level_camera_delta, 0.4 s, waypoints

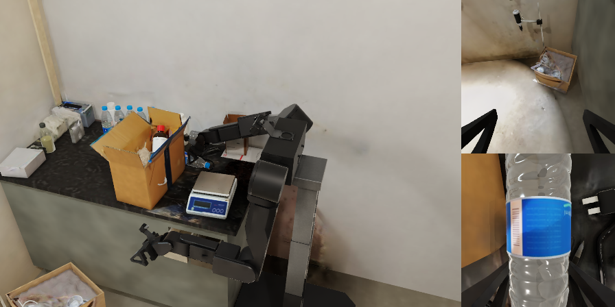R -196 1264 1790, -40 92 7, 48 14 87, 59. L -371 1277 1161, -84 52 16, 28 16 95, 99. Base. Camera 1301, 0 56 83, 100 0 0

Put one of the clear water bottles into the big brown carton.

R514349541523473497496 B500500500
